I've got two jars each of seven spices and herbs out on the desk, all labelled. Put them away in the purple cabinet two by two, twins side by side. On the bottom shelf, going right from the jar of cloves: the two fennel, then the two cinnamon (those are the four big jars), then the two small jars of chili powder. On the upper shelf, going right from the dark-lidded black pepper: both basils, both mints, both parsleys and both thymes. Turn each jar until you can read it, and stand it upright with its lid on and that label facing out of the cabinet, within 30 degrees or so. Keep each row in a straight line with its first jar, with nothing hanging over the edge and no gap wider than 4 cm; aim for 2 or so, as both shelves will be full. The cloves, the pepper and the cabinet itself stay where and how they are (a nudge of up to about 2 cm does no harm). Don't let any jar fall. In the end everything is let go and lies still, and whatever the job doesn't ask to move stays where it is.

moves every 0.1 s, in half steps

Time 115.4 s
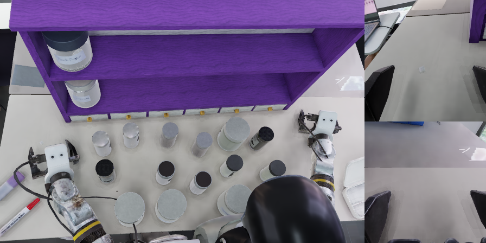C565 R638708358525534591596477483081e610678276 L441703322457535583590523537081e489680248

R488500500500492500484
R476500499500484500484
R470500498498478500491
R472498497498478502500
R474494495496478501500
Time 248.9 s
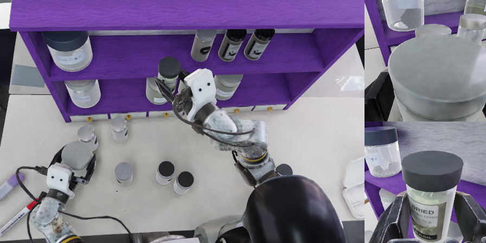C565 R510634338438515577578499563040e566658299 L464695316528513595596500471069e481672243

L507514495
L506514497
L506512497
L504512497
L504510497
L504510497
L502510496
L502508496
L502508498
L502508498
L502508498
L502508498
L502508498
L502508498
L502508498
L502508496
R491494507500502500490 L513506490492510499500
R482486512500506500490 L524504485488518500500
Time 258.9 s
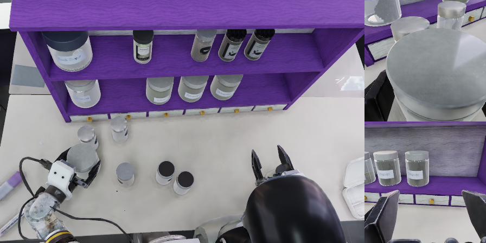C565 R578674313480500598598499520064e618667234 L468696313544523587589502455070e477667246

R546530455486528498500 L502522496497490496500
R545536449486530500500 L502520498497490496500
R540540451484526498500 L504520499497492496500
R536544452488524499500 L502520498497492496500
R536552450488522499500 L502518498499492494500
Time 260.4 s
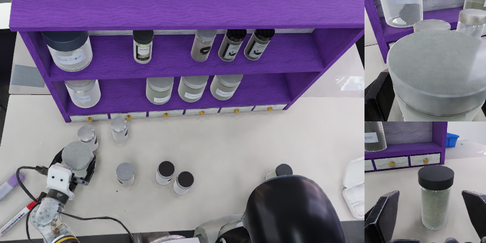C565 R594693297510511599600499490064e611663222 L464696315529516594596500471070e478669243

R507524479492504499500 L504508499
R507524479492502499500 L504508499498500498500
R504520480494502499500 L504508499
R504516482494502501500 L506506499
R502512484494502501500 L506506499
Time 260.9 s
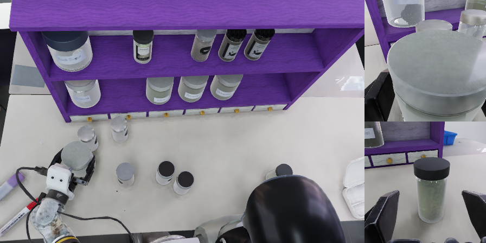C565 R595695296511511599599499489064e611663222 L463696315528515595596500472070e478669243

R502510486492502501500 L508508499
R502512486492502499500 L506508499
R502512486492502499500 L504506499
R500508488 L504506499
R501506492 L504506499
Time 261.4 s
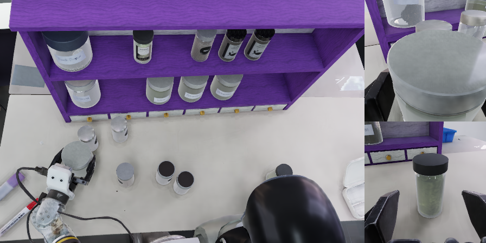C565 R595696295512513598599499488064e610663222 L464696315528515595596500472070e479669243

R500504496 L504506499
L504506499
L502506498
L502504498
L502504498
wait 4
R500500502 L500502500500500500490
R500500504
R499502506
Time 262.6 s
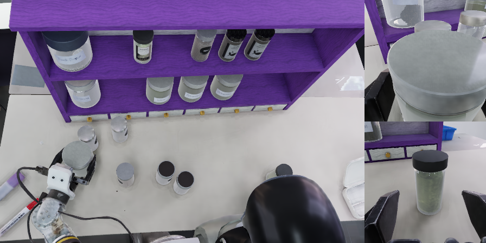C565 R595697294512514598599498488064e610662221 L464696315528514595596500472069e479669243

R501500508 L500500500
R501500508 L500498498
R501502508 L500496498
R502504516 L500494498500496500490
R505506527 L498494498
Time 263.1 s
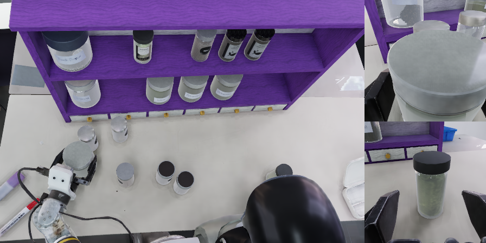C565 R595697297512514598599498488064e611664223 L464696315527514595596500472069e479669242

R506510535 L500490500500494500490
R509512539 L496490500500492500490
R509514539 L498488500502492500490
R509514537 L494488499502492500490
R508510529 L494488501502492502490
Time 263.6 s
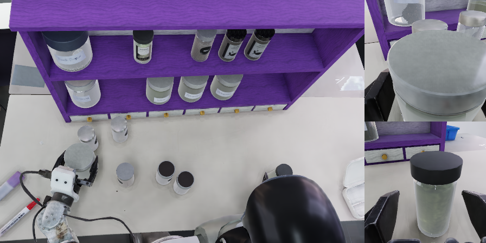C565 R595700304512514598599499488064e611669227 L465696314523515596597498477069e479668239

R508506517 L494488501502492502490
R505500507 L494486501504490502490
R505498505 L494486501504488502490
R503496504 L494484501504488502490
R503496504 L494484501504486502490
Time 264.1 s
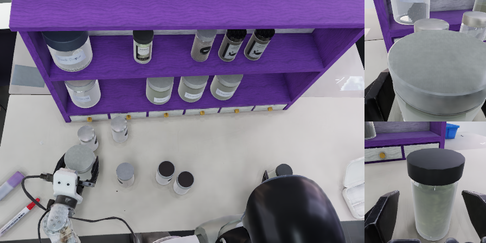C565 R596701305512515598599499488064e612669228 L465696313516516597599497484069e479667235

R503496504 L494484501504486502490
R501496504 L494482503503486504490
R501498504 L494482503503486504490
L494482503503484504490
L492482503506482503490
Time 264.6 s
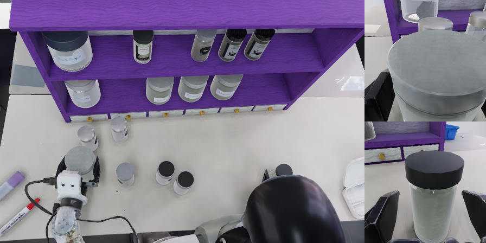C565 R596700306512514598599498488064e612670229 L465696312505517598600497495069e479665232

L491482505506480503490
L491482505506478503490
L491482505506478503490
L492484503506478503490
L491484505505476505490
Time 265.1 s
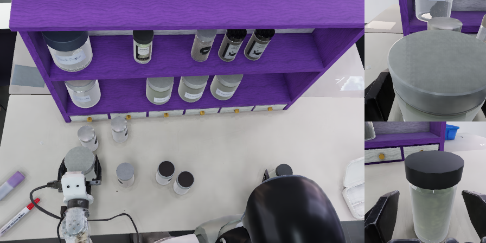C565 R596700306512514598599498488064e612670229 L464696312489517598599497511069e481665230

L491484505505476505490
L493488505506476503490
L494490503506476503490
L494496503504478502490
L494502503502482502490
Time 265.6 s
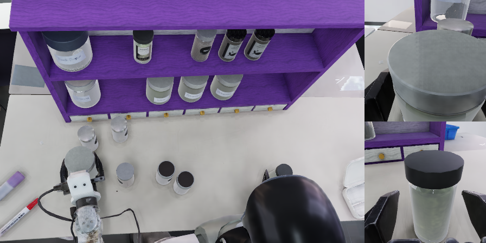C565 R596701306512514598599498488064e612670229 L463696312473515595596498528069e482667229

L496504503502488502490
L498502502500494502490
hold
hold
hold
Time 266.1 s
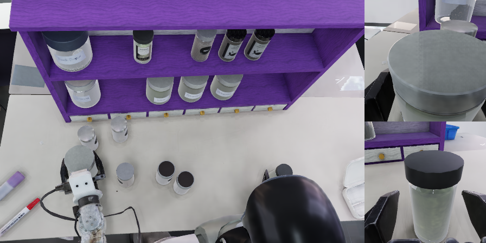C565 R596701306512514598599498488064e612670229 L462696313469514594595499532069e483668229

R500498500500500500460 L500500500500500500514
R498498500502500500460 L498498500500500500514
R498498500502500500460 L498490502504500500510
R498498498500500500461 L496482503506498503500
R494494497500494500461 L496478503506498503500
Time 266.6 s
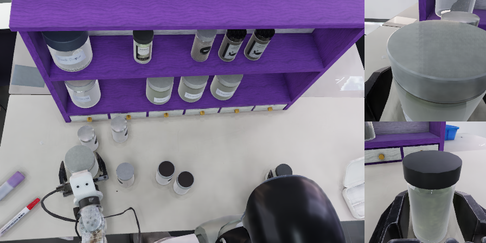C565 R596700306512514598599498488040e612669229 L463697312469517594595499532081e483668229

R488488497500488500461 L498476504
R484486498500480502490 L500476502
R482486498502476502490 L500476500
R480486498502468502490 L500478500
R478486497502464502490 L500476502
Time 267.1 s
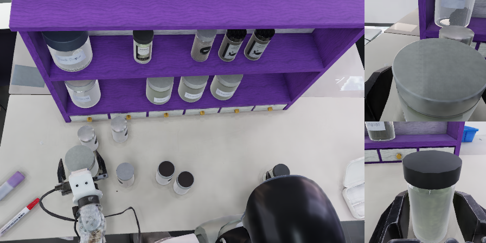C565 R593698305493514599600498507040e617666230 L463693312469515594595500532081e482666228

R476490497500460502490 L500476502
R474492497502458502490 L500476502
R470492496502456502490 L500476502
R468494494502456502490 L500476500
R468494494500456500490 L500476500
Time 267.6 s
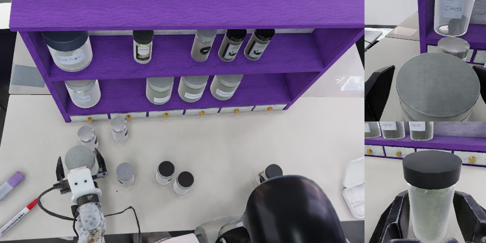C565 R586697304461515591592498540040e624661236 L463689312469516594595500532081e480662227

R470494494500456500490 L500474502
R471494492500456502490 L500476502
R475494493502456502490 L500474502
R475496493502456502490 L498476502
R477496493500456500490 L500474502
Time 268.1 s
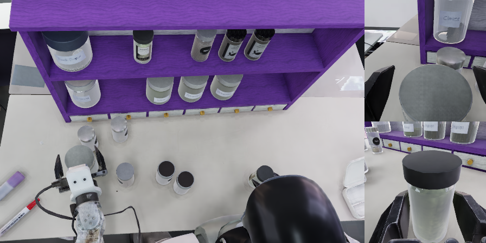C565 R579696302431514571572498570040e628660244 L463684312469516594595500532081e479659226

R479498491500456500490 L500472502
R479496491500458500490 L501466504
R481498492500458500490 L505466507500496500500
R481498492500456498490 L509466509
R481498494500456498490 L520482515502496498500
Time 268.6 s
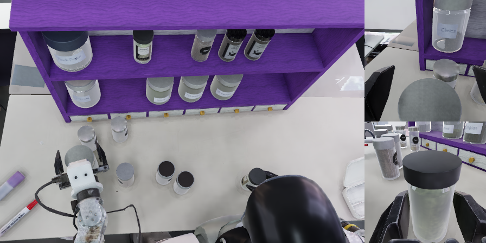C565 R573695299410514542543498590040e629660253 L464678313467516593594500533081e477656227

R481500492498456498490 L526496519502494498500
R483502490498458498490 L539510523498494498500
R485504490498458498490 L550522522490494499500
R485504490498458498490 L554522523482494496500
R483504490498458500490 L552516523479492493500
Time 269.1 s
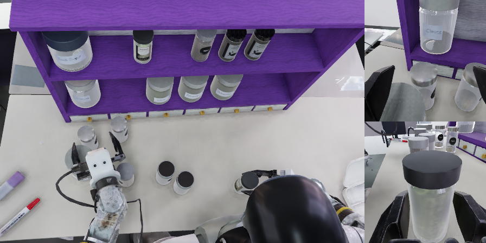C565 R568696295401514508508499600040e627663261 L473679319463519591592499538081e476660234

R483506488498458498490 L544514520471492488500
R483506488500458498490 L536514517467492488500
R485508488500458498490 L529514514467490488500
R487510490500460498490 L527518509468488486500
R491510495498468498490 L529524510469492486500
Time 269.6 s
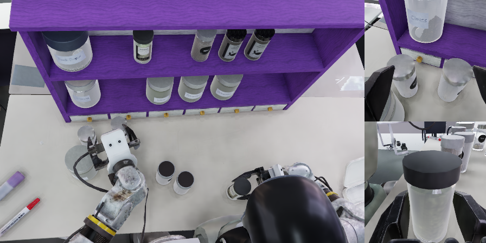C565 R563697291404514474474499597040e623668269 L480679324460540582589498545081e474661246

R494510497500478498490 L529526510471498488500
R498506502500486500490 L525524509477500491500
R497506506502492500490 L517522508481502494500
R499504510502494500490 L515516508487504494500
R500504512 L513512508488504497500
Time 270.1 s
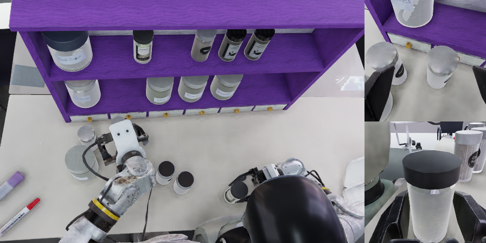C565 R562700289408514463463501593040e620670272 L486683326464554576590499543081e474661254

R500504512504498500490 L513510510490506497500
R500502512504498500490e495494522 L513508512493506495500
R499502512504496500490e495492524 L513508512493506495500e506510517
R501500510 L509504509494504497500e506512513
R500500512 L503498506
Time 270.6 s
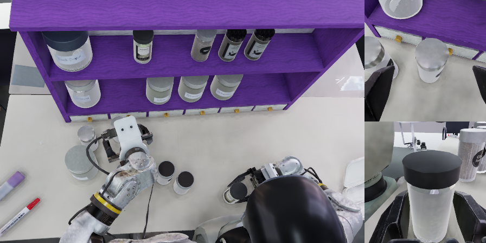C565 R562700289410514460459500591040e619670275 L489686327469560574592499539081e475663257

R500500512 L496492503
R500500512 L498492504
R500500512 L499492506
R500498512 L499494506
R501498510 L500496504
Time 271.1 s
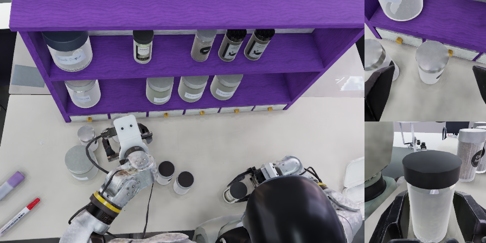C565 R562700289410514460459499591040e619670275 L488685328468559574592500540081e475663257

R501500508
R501500506
R501500504
hold
hold
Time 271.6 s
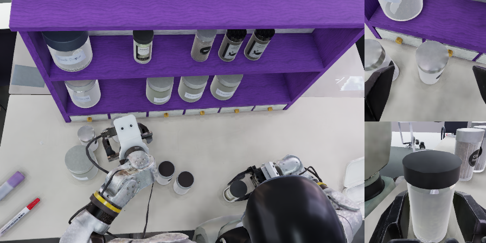C565 R562700290409514460460499592040e619670275 L489685328469559574592499540081e475663257

R500500500500502500540 L497506506502500500484
R500500500500502500540 L495514509502500500484
R500500498502502500535 L494520513500500500491
R500498498502502500515 L495524511
R500498498502508500500 L495524511
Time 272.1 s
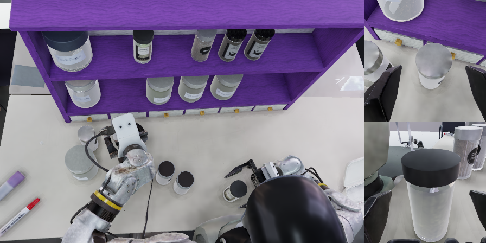C565 R563701290408515463462500593080e620670275 L487688330468559574591499540066e476664258

R498498500502516502500 L494524513
R498500500502522502500 L494528517
R496500501502526502500e518486482 L492532519
R496500501502530500500e519484480 L491536521
R497500496500530500500 L492532519
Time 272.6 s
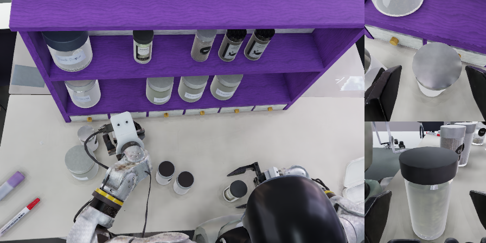C565 R563701291403516481481500598080e623667270 L485694334468559574591499540066e478667259

R497500494500522500500 L494526515
R496498498502528498500 L497516510
R496498501502536498500 L499512508
R496494500502542498500 L501506504
R494488501504544500500 L502502502
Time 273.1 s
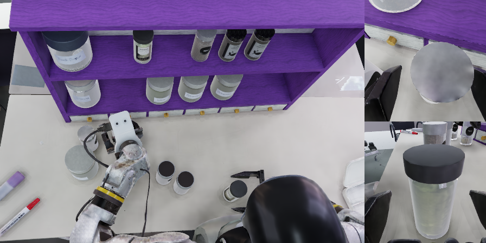C565 R562701291402518508508500600080e627664263 L484697336467559574591500541066e479668260

R496488503502544500500 L504500500
R496488503502542502500 L504500500
R495490507502542502500 L504500500
R495494509503542504500 L504500500
R495500507503540504500
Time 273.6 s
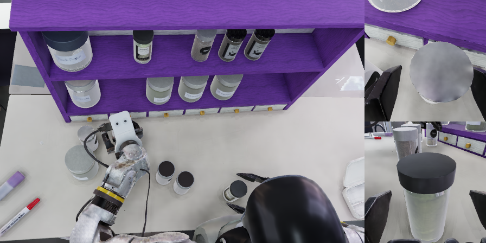C565 R562700293410517541542499591080e628663255 L484698336468559574591500541066e479668260

R495504505503536504500
R496504498502532502500
R497502494500528502500
R495500491500516502500
R495500491500506502500
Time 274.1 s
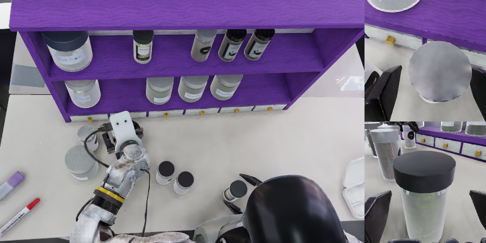C565 R562701294421515559560498580080e626665249 L485698336468559574592499540066e479668260

R495500491
R495500491
R497500492
R497500492
R495500491
R495500493
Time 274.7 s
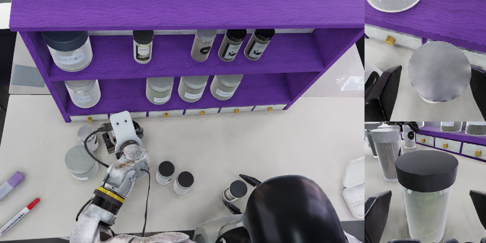C565 R562701294421515559560498580080e626665249 L485697336468559574592499540066e479668260

R497498496
hold
hold
hold
hold
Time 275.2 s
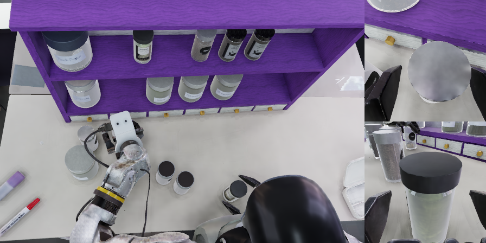C565 R561701293421514559560499580080e626665249 L485697336468559574592499540066e479668260

R502500500500500500460 L500500500500500500460
R502500500500500500460 L500498500500500502460
R502500500500500500460 L500498500500500500460
R502500500500500500460 L502498502500500500460
R502494498500498500461 L504494502502500500460
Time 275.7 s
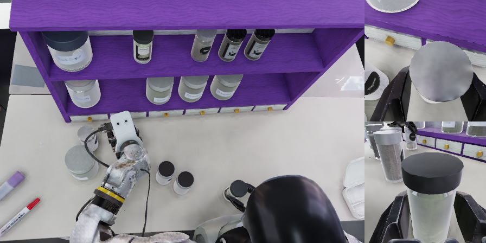C565 R562700293421514559559498580040e626665249 L485697336468559574592500540042e478668260

R504488499500496500461 L506490503500500500460
R502482498500490500461 L514486502500504500490
R500476502500488502490 L520482501500508498490
R498478504502482502490 L530480502500512498490
R494478503502476502490 L538478503500516500490
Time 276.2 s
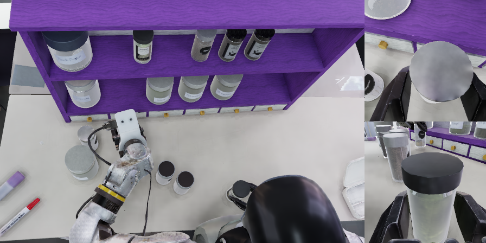C565 R562698292415516551551498586040e628662252 L489694336472559576594499535042e478667261

R494482503500472502490 L560482505500522500490
R496484501500470502490 L576488504498528500490
R498486504500476504490 L570494503498526498490
R500492504500476502490 L572500501498526500490
R500494504500474502490 L578504502498528500490
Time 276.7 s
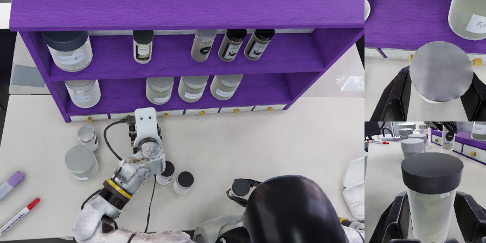C565 R561695292406515531531499595040e629660258 L503691337487558580599500517042e480667265

R501494506500476500490 L572502503498524500490
R503496506500474500490 L570504503498526500490
R503496504500468500490 L578504504498530500490
R503498506500476502490 L562502504500524500490
R503498506500474502490 L564504504500526500490
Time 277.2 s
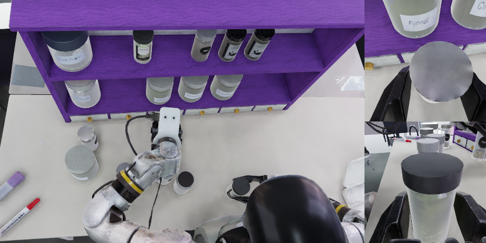C565 R561695291402516509509500600040e628660264 L518691338503558581600499496042e483668271

R501496506502466502490 L570506505498530502490
R501494510502474502490 L558504503498524500490
R505500507500474500490 L556508501498524502490
R506502503500470500490 L566508502498528500490
R503498508502478500490 L558506503500524500490
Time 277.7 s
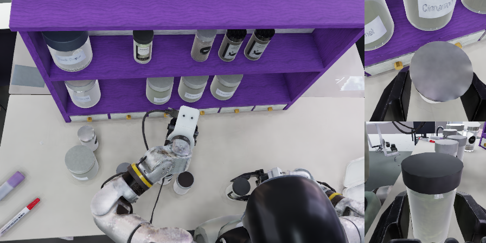C565 R561695291402515485484499599040e626663270 L532691339520558579597499476042e487668276

R503502506500480500490 L552508503498522500490
R503504504500480500490 L554508505498522502490
R501502506502480500490 L560506505500524500490
R501500506500488500490 L538508503500514500490e521508513
R501502508502492500490 L528512502500510500490
